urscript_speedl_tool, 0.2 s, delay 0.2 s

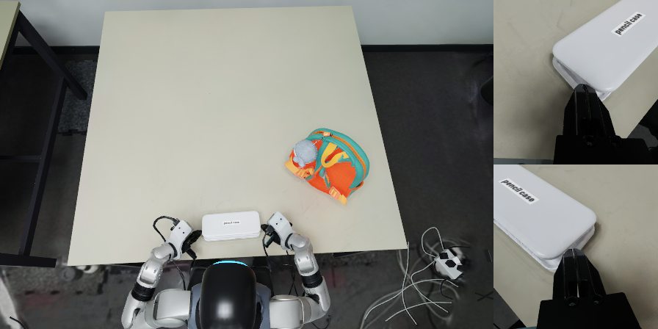R 67 1047 161, -66 60 45, 64 15 75, 0. L -153 1046 141, 60 60 53, 74 -16 -65, 0. Camera 1093, 1 94 35, 100 -1 0

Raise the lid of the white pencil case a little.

speedl(in_tool([0.000, -0.002, 0.001, 0.01, 0.03, -0.02]), a=5) # right
rq_move(255) # right
speedl(in_tool([-0.004, 0.003, 0.001, 0.01, 0.02, 0.00]), a=5) # left
rq_move(255) # left
